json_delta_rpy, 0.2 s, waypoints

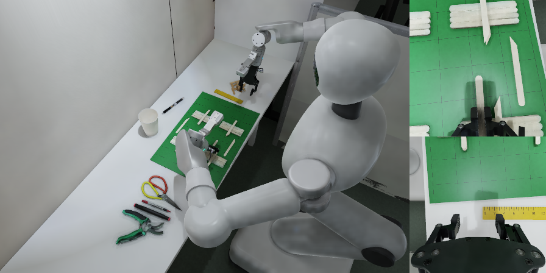R 432 -292 87, 0 34 -94, 100 -1 0, 49. L 418 55 39, 1 -58 -82, -100 -2 0, 8. Camera 35 721 1131, 32 -51 -80, -85 -53 0

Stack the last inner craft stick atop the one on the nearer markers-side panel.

{"right": {"position": {"x": 0.0, "y": 0.0, "z": -0.1}, "grip": 0.71}, "left": {"position": {"x": -25.1, "y": 27.5, "z": -7.1}, "rotation": {"roll": 0.1, "pitch": 0.1, "yaw": 0.1}, "grip": 0.03}}
